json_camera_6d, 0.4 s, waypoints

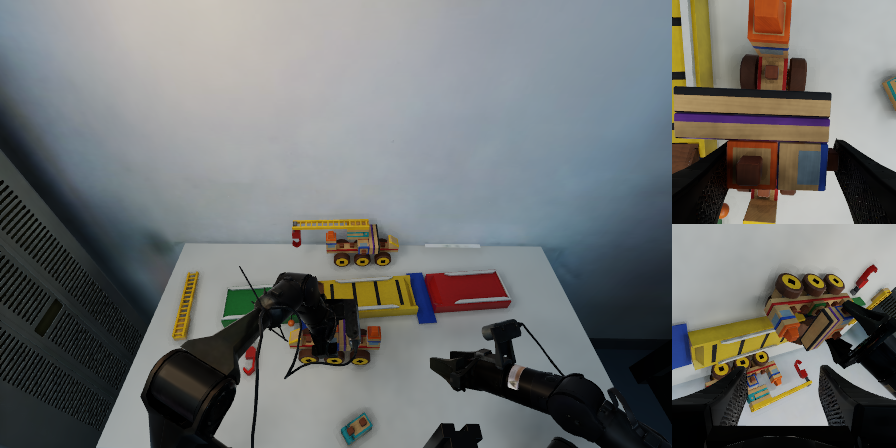R 214 266 664, -59 5 81, -81 -4 -59, 54. L -10 264 797, 29 64 71, 4 73 -68, 74. Camera 872, -1 -70 -72
{"right": {"position": [0.214, 0.266, 0.664], "rotation": [-0.001, 0.998, -0.067, -0.809, -0.040, -0.587], "gripper": 0.054}, "left": {"position": [-0.010, 0.264, 0.797], "rotation": [0.956, -0.229, -0.183, 0.045, 0.732, -0.680], "gripper": 0.074}}

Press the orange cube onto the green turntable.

{"right": {"position": [0.216, 0.261, 0.663], "rotation": [-0.003, 0.999, -0.048, -0.812, -0.030, -0.582], "gripper": 0.053}, "left": {"position": [-0.006, 0.271, 0.801], "rotation": [0.962, -0.205, -0.178, 0.027, 0.725, -0.688], "gripper": 0.034}}
